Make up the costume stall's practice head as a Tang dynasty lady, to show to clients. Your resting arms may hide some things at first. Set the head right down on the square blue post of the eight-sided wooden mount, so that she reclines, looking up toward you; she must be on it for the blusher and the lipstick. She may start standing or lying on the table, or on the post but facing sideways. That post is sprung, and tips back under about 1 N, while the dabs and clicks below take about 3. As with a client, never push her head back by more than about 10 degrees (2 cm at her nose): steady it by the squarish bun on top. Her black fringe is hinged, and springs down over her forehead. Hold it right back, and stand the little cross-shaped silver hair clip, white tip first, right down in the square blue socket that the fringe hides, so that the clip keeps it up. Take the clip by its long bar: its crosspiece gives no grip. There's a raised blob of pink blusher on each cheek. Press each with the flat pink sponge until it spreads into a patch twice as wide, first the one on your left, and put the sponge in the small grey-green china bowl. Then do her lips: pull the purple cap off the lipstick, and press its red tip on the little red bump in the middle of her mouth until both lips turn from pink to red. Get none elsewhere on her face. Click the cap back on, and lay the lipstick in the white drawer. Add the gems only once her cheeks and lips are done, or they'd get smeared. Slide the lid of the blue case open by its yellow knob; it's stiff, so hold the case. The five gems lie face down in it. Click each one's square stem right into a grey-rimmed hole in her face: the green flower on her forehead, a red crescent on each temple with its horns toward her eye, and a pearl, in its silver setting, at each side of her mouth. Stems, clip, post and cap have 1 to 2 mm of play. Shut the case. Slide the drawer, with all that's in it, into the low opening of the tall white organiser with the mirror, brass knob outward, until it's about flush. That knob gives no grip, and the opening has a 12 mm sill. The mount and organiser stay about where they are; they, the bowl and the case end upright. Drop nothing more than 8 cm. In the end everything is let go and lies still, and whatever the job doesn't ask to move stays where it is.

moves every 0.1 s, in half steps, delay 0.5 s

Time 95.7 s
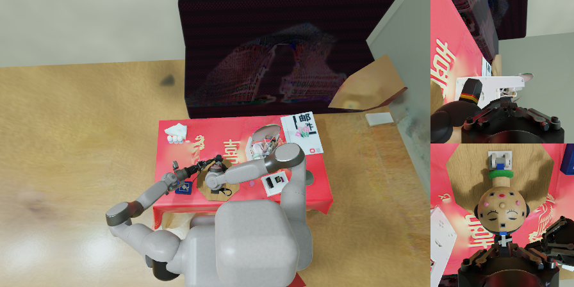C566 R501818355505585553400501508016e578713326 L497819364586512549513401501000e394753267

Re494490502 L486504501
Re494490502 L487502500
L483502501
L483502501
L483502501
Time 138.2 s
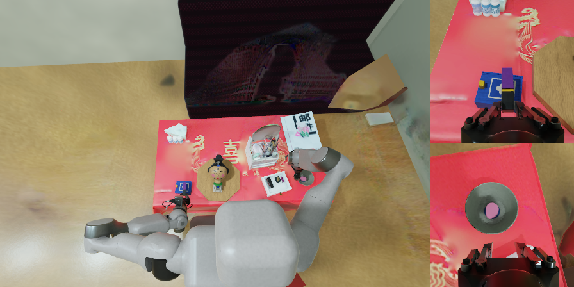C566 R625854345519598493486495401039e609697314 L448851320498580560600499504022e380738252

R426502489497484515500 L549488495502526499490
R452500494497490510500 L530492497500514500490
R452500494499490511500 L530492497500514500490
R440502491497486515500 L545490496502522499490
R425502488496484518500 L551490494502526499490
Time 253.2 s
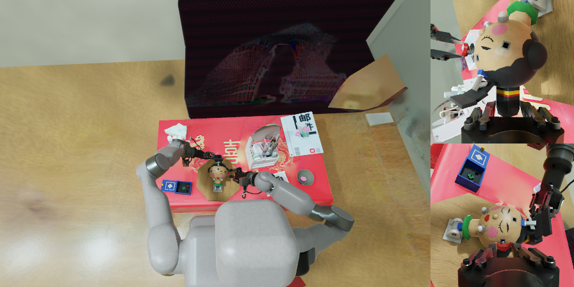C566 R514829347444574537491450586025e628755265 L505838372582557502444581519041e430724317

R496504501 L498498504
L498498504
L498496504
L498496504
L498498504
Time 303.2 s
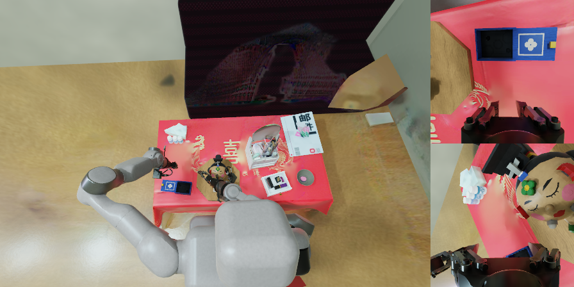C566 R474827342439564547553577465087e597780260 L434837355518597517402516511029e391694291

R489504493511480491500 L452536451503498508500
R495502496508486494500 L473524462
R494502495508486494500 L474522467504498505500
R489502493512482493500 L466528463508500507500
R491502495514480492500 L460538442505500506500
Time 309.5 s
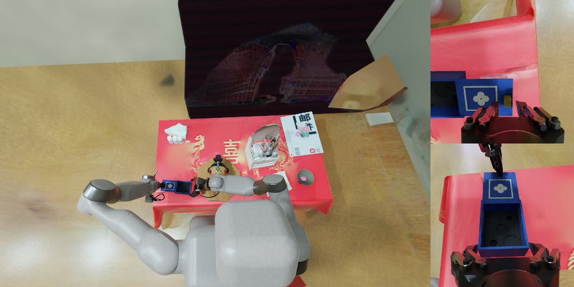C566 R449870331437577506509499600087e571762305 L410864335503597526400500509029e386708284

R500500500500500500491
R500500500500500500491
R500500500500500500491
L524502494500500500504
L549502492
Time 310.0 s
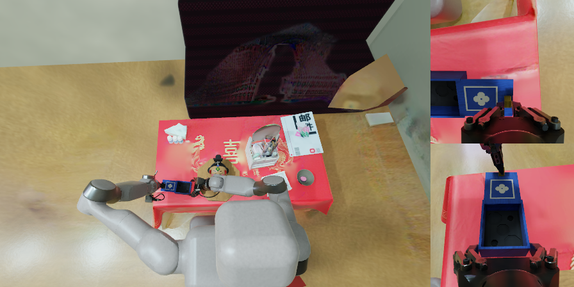C566 R450870331437577506509500600082e571763304 L410864335503597526400501509012e386708285

L575502489
L575502489
L552502492
L542502492
Re503510490 L538502493e504512505
Re503510490 L542502492e504512505
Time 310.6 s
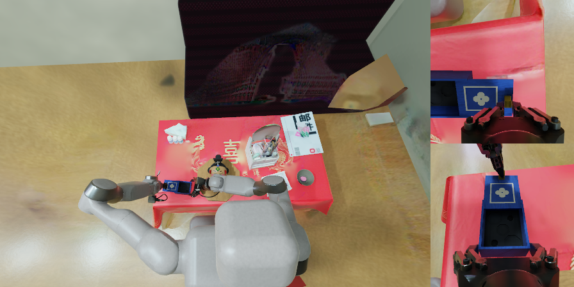C566 R450870331437577506509500600082e571763304 L417864335502596526400500508012e387709286

L535502493
L525502493
L521502494
L519502495
L521502494
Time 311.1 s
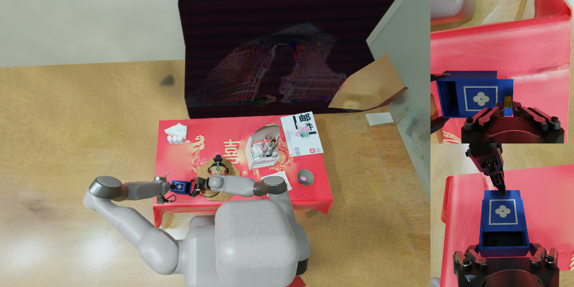C566 R450870331437577506509500600082e571764303 L427864334502596526400500509012e389710289

L521502494
L521502494
L516502495
L512502496
Re501508492 L512502496
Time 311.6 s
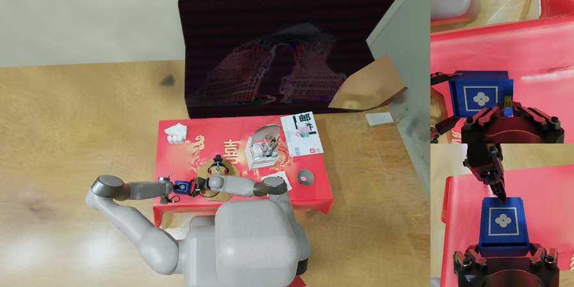C566 R450870331437577506509500600082e572764302 L432864333502596526400500509012e390712290

Re501508492 L511502494
L511502494
L509502495
L509502495
L511502494
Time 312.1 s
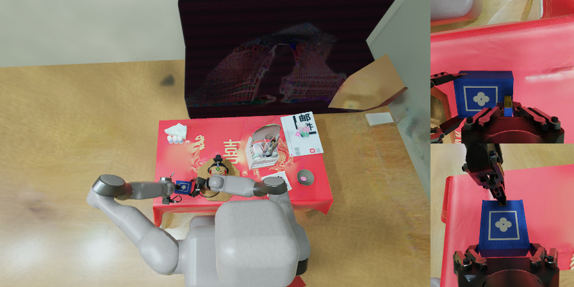C566 R450870331437578506509500600082e572764302 L433864333502596526400500508012e391712291

L511502494
L509502495
L509502495
L511502494
L511502494
L509502495
L509502495499502498520
L506502495499502498520
L502500496499502498515
hold
R500500500500500500514 L495474494
R500500500500500500507 L496448488
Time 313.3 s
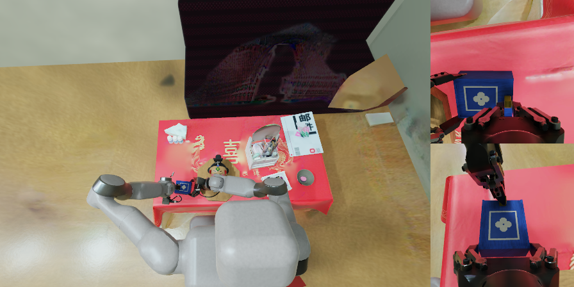C566 R450870331437577506509500600082e572765301 L434864333502596526400500509016e391712291

R500500500500500500506 L504440495511498489500
L512446503522498476500
R506494501 L507460499524496472500
R513486500 L508468504525496473500
R518484504 L510472503525496473500
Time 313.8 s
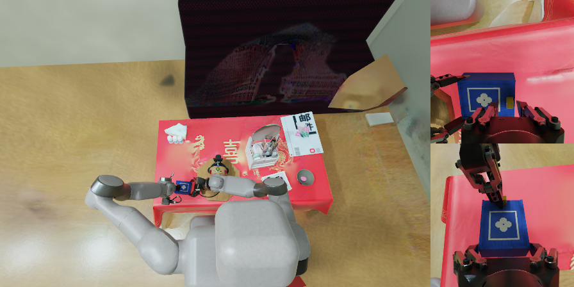C566 R450870331437577506509500600086e572765301 L434859331503597526400501509031e388710287

R516482505e524500494 L509474498524496472500e475516438
R514480502e524500494 L507476499524496472500e480518445
R516482498 L504476505526496472500
R517482499 L504476505525496473500
R518480504 L501480502523496474500
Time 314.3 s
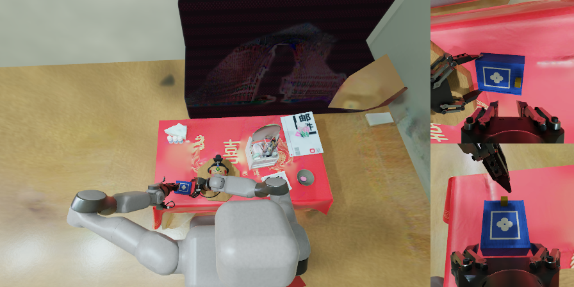C566 R451869331437577505509501600087e574765301 L438848334525585547403523510031e379707272

R522460496498506501495 L501486502516498482500
R526442485497510502495 L499496498510498490500e496522482
R515456486498506501500 L501496502506500495500e497516480
R509458475497508502460 L496500498
R517448469494514502460 L496502501
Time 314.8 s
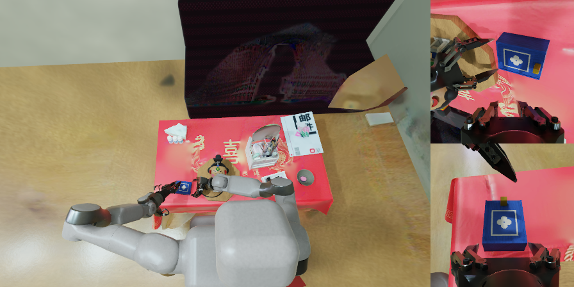C566 R455864330437577505509501600087e581764301 L442839336544561566412545516031e376711262

R521438461492516503460
R508456474495510504466e527486499
R529476482499502498478e529468515 Le496506485
R561486493501498492489 Le496508482
R576488494500498490500 L496500498
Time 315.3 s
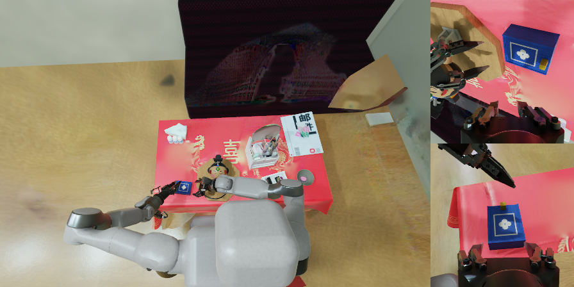C566 R461852326437577509519504598053e591761299 L442838336546556569414548518031e375714259

R548490493499498493500
R549496495499496493500e529458515
R563498497501494492500e535446519
R581500506503494488500
R552498498499496493500
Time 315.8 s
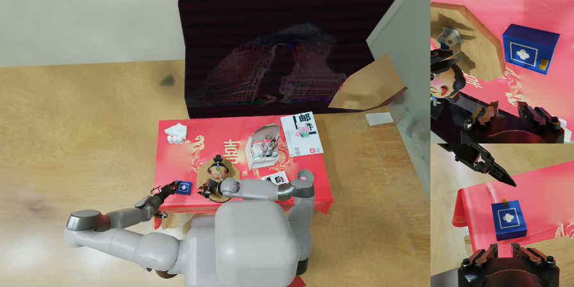C566 R472845321440579510523506597020e602755298 L442838336546556569414548518031e375715257

R553500499499496493500 Le497506487
R566504500503494490500e529450511 Le498508484
R578506505503494488500e530440512
R552502502501494492500
R554502504501494492500
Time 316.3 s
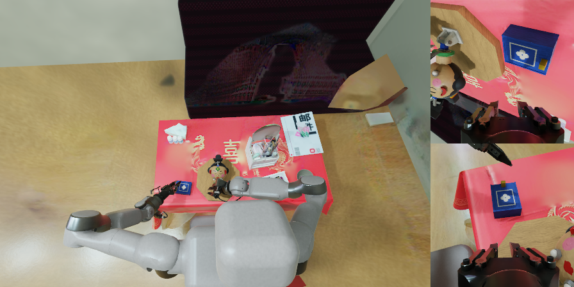C566 R485845321445583507520505598020e610746300 L442838336546556569414548518031e375715257

R565504502501492492500
R576506507501492489500
R554504504501496492500e513458507
R552504505501496492500e510458510
R566506504503492490500 Le499506488
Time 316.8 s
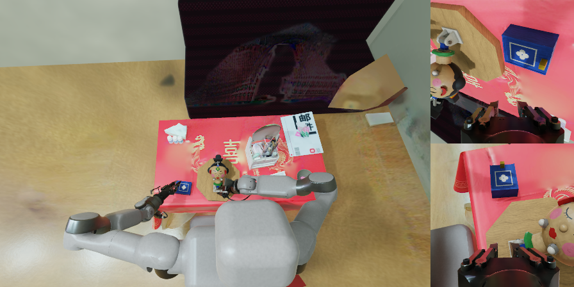C566 R500846320451587505515503599020e616736300 L442838336546556569414548518031e375716255

R576508507503492488500 Le499506486
R552506502501494492500
R552506505501494492500
R568508506503492490500e513464497
R577508508501492489500e516460495
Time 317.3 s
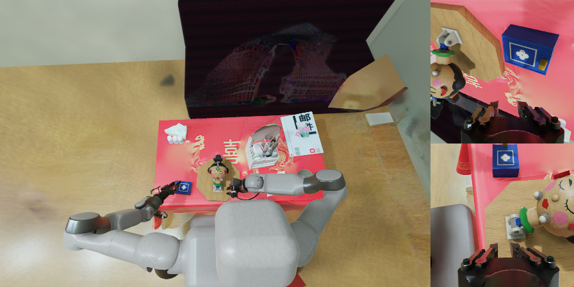C566 R518847321459591503508501600020e621727300 L442838335546556569414548518031e375716255

R556506507501494492500
R556506510501496492500
R568508506501494489500
R579510510503492488500
R555508505501494492500
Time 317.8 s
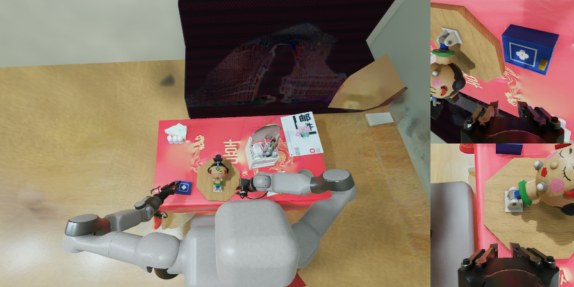C566 R532849321466594501502500600020e625720298 L442838336546556569414548518031e374717253

R556506507501496492500 Le499506488
R567508508503492490500 Le499506488
R580510509501492489500
R556506507501496492500
R556506507503496490500
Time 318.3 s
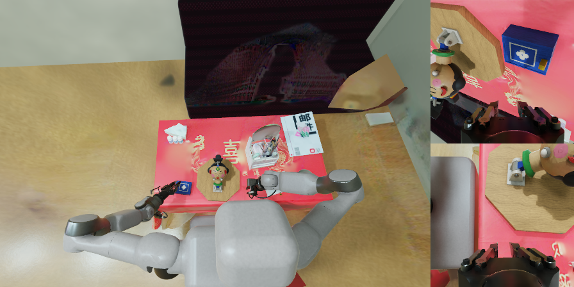C566 R547851322473596500496499600020e628715296 L442838336546556569414548518031e374717253

R568508506501492489500
R579510507501492489500
R557506509502496493500
R556506504501496492500
R568506506501492489500
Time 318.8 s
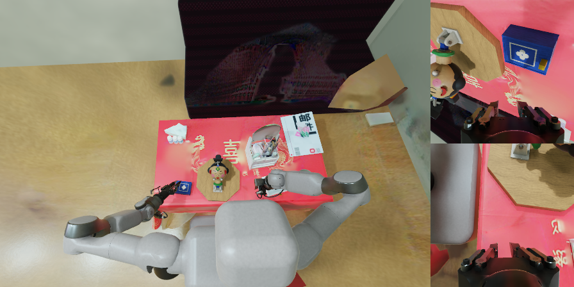C566 R561853323481598499489498599020e631711293 L442838336546556569414548518031e374717252

R579508507501492489500
R558506506501496492500
R555506505501496492500 Le499506488
R556506507501494492500 Le499506488
R559506505501496492500
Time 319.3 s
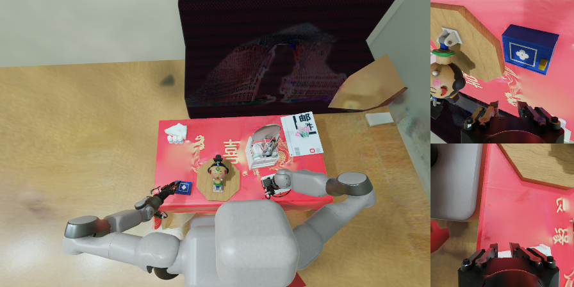C566 R577855323489599499482499598020e633709291 L442838336546556569414548518031e374717252

R546504504502496493500
R538504503501496494500
R525502503
R524502504e507504489
R522502503502500496500e509504488
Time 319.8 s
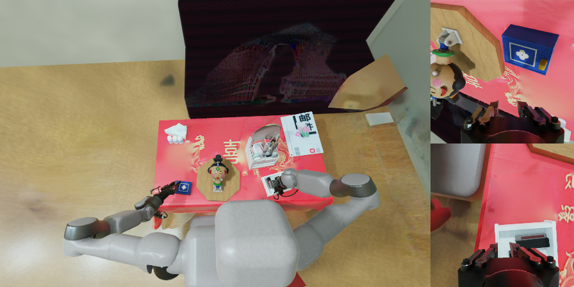C566 R591856324496600499477500597020e634707289 L442838335546556569414548518031e374718250

R521502504
R517500502500498497500
R520500502
R521500504500498497500
R518502504
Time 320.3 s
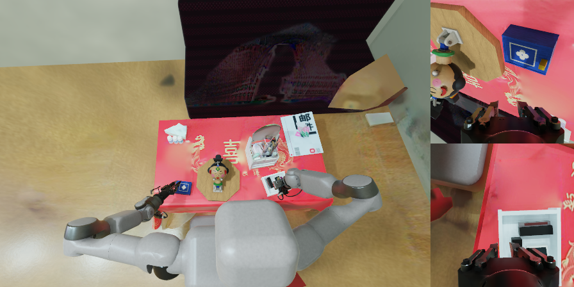C566 R598857324499600500475500597020e635707288 L442838336546556569414548518031e374718250

R510500503
R506500501
R506500501
R506500501
R506500501
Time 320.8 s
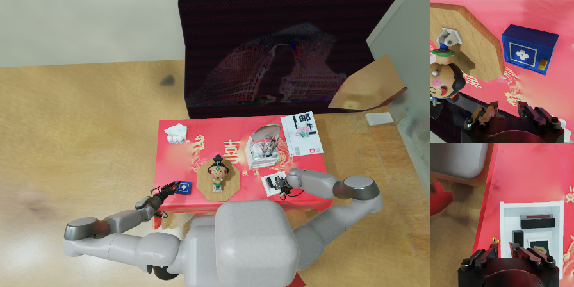C566 R601857325501600500473500596020e636707287 L442838336546556569414548518031e374718250

R506500501
R506500501
hold
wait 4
R500518500
R500536500
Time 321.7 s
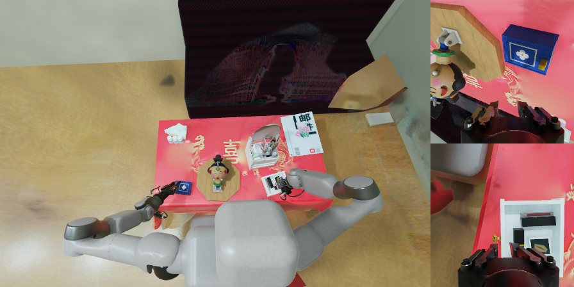C566 R602858325501600500473500596020e636708287 L442838336546556569414548518031e374718250

R498540497
R498536501
R497528502
R497520502
R497510502
R496506501
R496504501500500500481
R496502501500500500481
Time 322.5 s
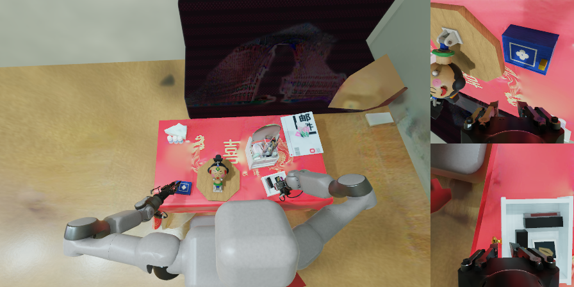C566 R602866325502600500473501596020e633711290 L442838336546556569414548518031e374718250

R496500501500500500490
R496500501500500500494
R496500501500500500494
R496500501500500500494
R486482505500502500494
